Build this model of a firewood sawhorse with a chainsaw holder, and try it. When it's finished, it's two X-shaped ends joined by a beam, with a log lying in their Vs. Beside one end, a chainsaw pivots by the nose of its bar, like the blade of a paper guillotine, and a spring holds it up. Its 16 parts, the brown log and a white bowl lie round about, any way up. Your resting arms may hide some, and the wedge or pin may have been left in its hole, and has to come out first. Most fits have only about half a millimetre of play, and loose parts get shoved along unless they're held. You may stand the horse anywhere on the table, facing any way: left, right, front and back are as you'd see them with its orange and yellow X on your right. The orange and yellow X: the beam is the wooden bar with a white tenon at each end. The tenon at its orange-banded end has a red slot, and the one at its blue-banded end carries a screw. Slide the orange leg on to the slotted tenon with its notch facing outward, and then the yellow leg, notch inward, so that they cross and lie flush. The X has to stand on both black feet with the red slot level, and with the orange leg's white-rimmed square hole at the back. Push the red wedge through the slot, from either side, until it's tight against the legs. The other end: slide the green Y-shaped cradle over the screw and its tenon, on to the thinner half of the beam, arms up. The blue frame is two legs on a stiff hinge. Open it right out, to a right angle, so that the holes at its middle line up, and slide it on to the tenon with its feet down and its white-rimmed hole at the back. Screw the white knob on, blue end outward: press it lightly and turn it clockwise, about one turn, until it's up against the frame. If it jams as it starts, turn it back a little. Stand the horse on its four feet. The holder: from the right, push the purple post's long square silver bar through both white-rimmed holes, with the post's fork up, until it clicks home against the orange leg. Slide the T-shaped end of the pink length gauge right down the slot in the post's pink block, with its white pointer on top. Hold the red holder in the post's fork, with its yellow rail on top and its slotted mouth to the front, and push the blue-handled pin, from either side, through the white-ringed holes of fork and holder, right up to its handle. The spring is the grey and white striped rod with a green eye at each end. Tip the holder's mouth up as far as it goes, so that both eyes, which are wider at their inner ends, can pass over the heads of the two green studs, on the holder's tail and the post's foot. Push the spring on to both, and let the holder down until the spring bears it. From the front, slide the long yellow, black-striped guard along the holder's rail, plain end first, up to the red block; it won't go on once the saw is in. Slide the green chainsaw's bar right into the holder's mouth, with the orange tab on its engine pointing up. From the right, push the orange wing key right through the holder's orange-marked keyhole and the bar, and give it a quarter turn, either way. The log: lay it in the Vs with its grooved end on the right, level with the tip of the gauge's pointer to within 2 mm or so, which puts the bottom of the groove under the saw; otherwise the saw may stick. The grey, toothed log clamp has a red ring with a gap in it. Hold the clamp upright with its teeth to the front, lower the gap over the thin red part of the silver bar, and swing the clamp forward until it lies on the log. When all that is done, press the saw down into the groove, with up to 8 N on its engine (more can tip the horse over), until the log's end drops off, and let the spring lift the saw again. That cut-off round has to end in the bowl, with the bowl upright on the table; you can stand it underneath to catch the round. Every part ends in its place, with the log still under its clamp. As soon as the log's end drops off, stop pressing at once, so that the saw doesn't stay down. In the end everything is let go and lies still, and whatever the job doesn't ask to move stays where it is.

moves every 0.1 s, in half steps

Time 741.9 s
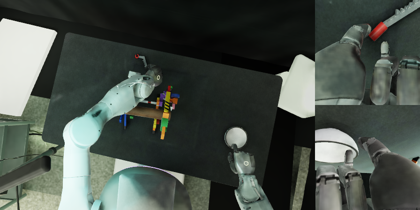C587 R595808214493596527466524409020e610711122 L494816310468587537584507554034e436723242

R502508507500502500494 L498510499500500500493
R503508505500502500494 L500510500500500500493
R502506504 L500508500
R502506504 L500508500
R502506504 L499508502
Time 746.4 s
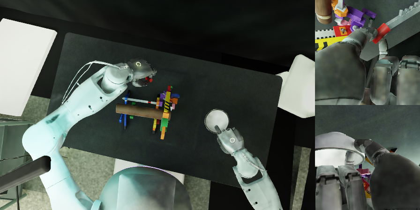C587 R574790238489597523511524404007e615714137 L495772297518597483552505585011e407712236

R489498507500496500497 L499484494492492491492
R485498506500494500497 L500476490488488486492
R485498506500492500497 L500474490488488486492
R491500505 L499484494492492491492
R491500505503496500497 L498484493492492491492
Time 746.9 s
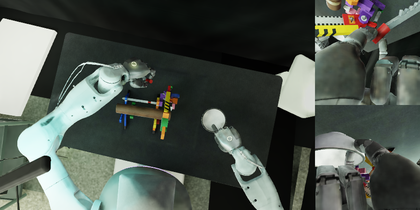C587 R571790239487597522516524404007e616715140 L495767295529593477546507589011e404713235

R485500506503496500497 L499478492487488487492
R485502506500494500497 L499476492486488486492
R490502502 L499484494492492491492
R490502502500496500497 L499484494492492491492
R486504504 L500476490488488486492
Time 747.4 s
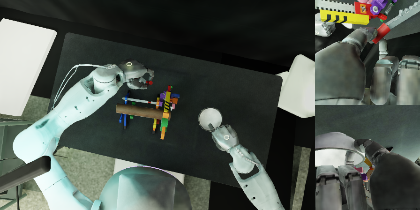C587 R567790240486597522520524405007e616715143 L495761293542586471539512591011e400714232

R483504505500494500497 L499474489488486486492
R489502504 L499484494492492491492
R490504502 L499486494490492490492
R486506504500496500497 L500478490487488484492
R485506503500494500497 L499478492487486484492
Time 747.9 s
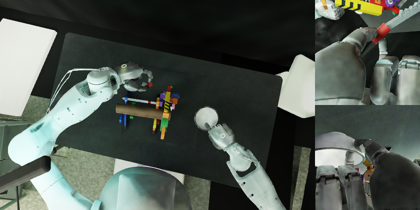C587 R563792241485597521524524406007e617715147 L495755289557575466530519593011e395715229

R482506503502494501497 L499478489485484483492
R479508504502494501497 L498478486484484482492
R486506502 L499486492487488487492
R485508503499494502497 L500494490486486486492
R479512504499492502497 L500496484481482479492
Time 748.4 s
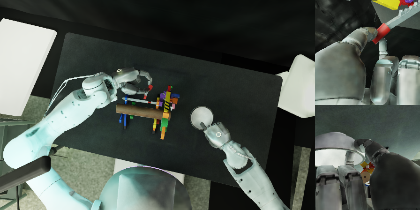C587 R559794242483597520528524407007e617716151 L496751286571561465522528594011e391716225

R476512504502492501497 L498510486481482479492
R476512504502494501497 L499520489484484482492
R476510504499494502497 L499514494492492491492
R476510504499492502497
R478512502500492500497
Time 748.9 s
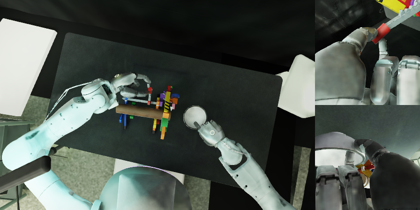C587 R553797243481596519534524409007e617717158 L495754284581548467516536592011e388719222

R478512502500494500497
R476512504500494503497
R476512504500492503497
R475512503500492500497
R475510503500494500497
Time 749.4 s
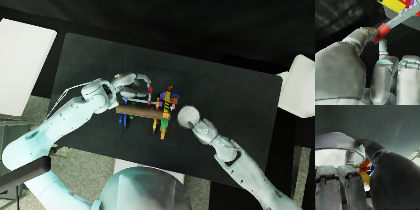C587 R545801243479596517540524412007e616719165 L495754284581548467516536592011e388719222

R476510504500494503497
R476512504500492503497
R478512502500492500497
R478512502500494500497
R476512504500494503497
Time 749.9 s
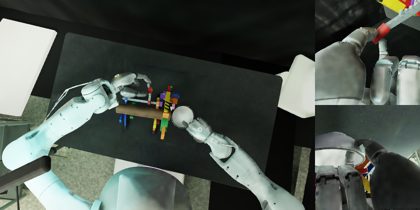C587 R539804244476596515545525414007e614721171 L495754284581548467516536592011e388719222

R476510504500494503497
R486506502
R487506500500496500497
R483508502500494500497
R485506503
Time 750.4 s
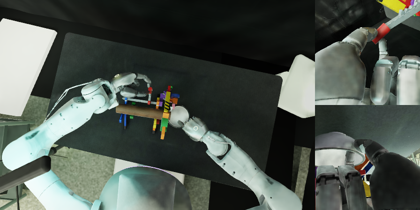C587 R535806245475596514548525416007e613723175 L495754284581548467516536592011e388719222

R488506503502496501497
R488506503502496501497
R486506502499496502497
R489504501
R490504502500496500497
